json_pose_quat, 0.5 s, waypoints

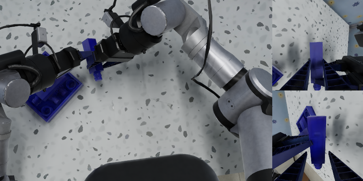R 405 65 123, -8 70 -71, 9 -71 -70, 54. L 439 87 132, 42 -62 -67, 10 -70 71, 29. Camera 167 -18 1012, 17 -2 -99, -14 -99 0
{"right": {"position": [0.405, 0.065, 0.123], "rotation": [0.380, -0.923, -0.056, 0.023], "gripper": 0.054}, "left": {"position": [0.439, 0.087, 0.132], "rotation": [0.367, 0.904, 0.127, 0.181], "gripper": 0.029}}

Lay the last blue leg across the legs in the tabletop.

{"right": {"position": [0.412, -0.001, 0.160], "rotation": [0.326, -0.944, -0.036, -0.040]}, "left": {"position": [0.437, 0.101, 0.133], "rotation": [0.342, 0.921, 0.081, 0.168], "gripper": 0.015}}
